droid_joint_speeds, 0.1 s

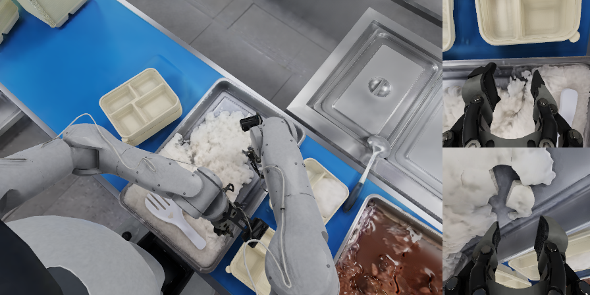R joints 7 -86 -37 -51 13 -9 59, 519 -70 71, 8 -1 -100, 83 -56 7, 49. L joints 41 -80 -20 -99 46 -15 -70, 284 -137 114, 1 -51 -86, -100 -2 0, 43. Camera 263 -96 902, 22 18 -96, 63 -77 0

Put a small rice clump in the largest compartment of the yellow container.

[0.00, -0.01, -0.01, 0.00, 0.01, -0.01, 0.01, 0.59, 0.26, 0.89, -0.28, -0.80, -0.08, 0.19, 0.02, 0.63]
